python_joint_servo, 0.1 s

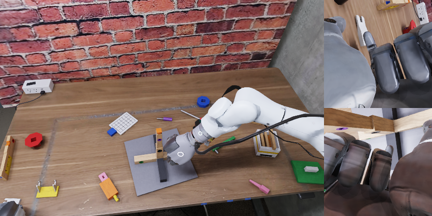R joints 3 -54 -65 -117 -103 62 -18, 458 -55 120, 67 6 -74, 31 -93 21, 57, tips -65 -132 232, -61 -200 233, -26 -147 132, -5 -150 127, 11 -158 120. L joints 123 57 -27 -103 114 10 14, 345 579 43, 53 78 -34, 83 -55 5, 32, tips -74 147 217, -72 188 217, -34 149 119, -14 153 120, 4 157 115. Camera 41 66 873, 64 -10 -76, -15 -99 0
right.servo_j([0.044, -0.934, -1.129, -2.050, -1.805, 1.079, -0.309])
right.gripper.move(0.057)
right.move_thumb(-0.065, -0.132, 0.232)
right.move_index(-0.061, -0.200, 0.233)
right.move_middle(-0.026, -0.147, 0.132)
right.move_ring(-0.005, -0.150, 0.127)
right.move_little(0.011, -0.158, 0.120)
left.servo_j([2.154, 0.994, -0.476, -1.801, 1.982, 0.182, 0.238])
left.gripper.move(0.032)
left.move_thumb(-0.074, 0.147, 0.217)
left.move_index(-0.072, 0.188, 0.217)
left.move_middle(-0.034, 0.149, 0.119)
left.move_ring(-0.014, 0.153, 0.120)
left.move_little(0.004, 0.157, 0.115)

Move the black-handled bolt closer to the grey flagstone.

right.gripper.move(0.060)
right.move_thumb(-0.065, -0.133, 0.232)
left.servo_j([2.121, 1.001, -0.441, -1.728, 2.020, 0.216, 0.264])
left.gripper.move(0.034)
left.move_thumb(-0.074, 0.148, 0.217)
left.move_index(-0.072, 0.187, 0.217)
left.move_middle(-0.034, 0.149, 0.120)
